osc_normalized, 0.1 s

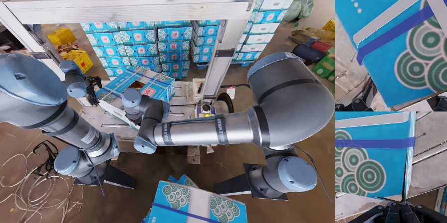R 246 243 136, 17 22 -96, -39 -88 -27, 0. L 450 591 131, 17 12 -98, -82 -53 -21, 88. Camera -115 3 757, 59 7 -80, 7 -100 -4

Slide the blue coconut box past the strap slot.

[0.014, 0.000, 0.003, 0.000, 0.000, 0.000, 1.00, 0.010, 0.002, 0.004, 0.000, 0.000, 0.000, -1.00]
